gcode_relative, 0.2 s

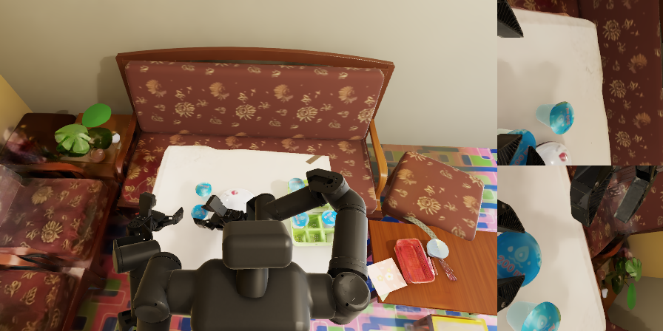R 365 215 96, 35 74 -58, 90 -43 0, 53. L 375 328 150, 78 -23 -58, -26 -96 3, 108. Camera -140 2 1232, 55 2 -84, 4 -100 0

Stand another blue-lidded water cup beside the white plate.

T1 G91 G1 X-0.8 Y0.1 Z-7.2 A0.0 B0.0 C0.0 S42.1
